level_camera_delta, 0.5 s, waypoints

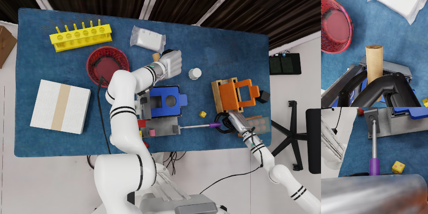R 494 885 -19, -74 65 -16, -6 17 98, 19, tips -9 99 115, -28 116 144, -26 72 85, -38 80 64, -56 81 57. L 195 766 199, -15 98 -10, 95 17 28, 25, tips 22 96 110, 48 124 136, 41 79 83, 54 82 67, 68 86 54. Camera 949, 25 97 6, 97 -25 0

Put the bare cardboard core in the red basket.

R500500500500500500481t500500501i500499500 L411523533495451484477t500500501i500500500m500500500l500500500
